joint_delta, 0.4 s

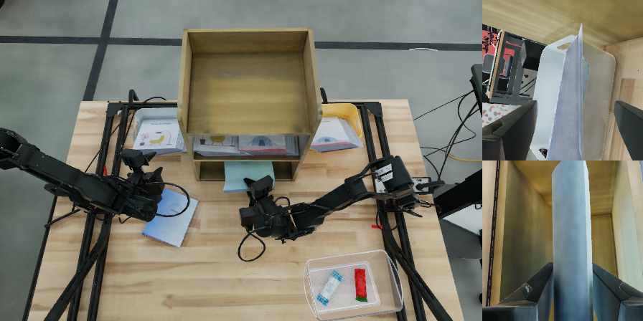R joints 15 120 61 25 68 -48, 39 -2 105, 81 55 -22, 27 -2 96, 23. L joints -18 61 22 -38 -66 -6, 101 273 128, 84 -39 -39, -48 -17 -86, 55. Camera -304 10 1029, 41 1 -91, 0 -100 -1

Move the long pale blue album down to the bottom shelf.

R469525483546484485477 L500500500500500500501
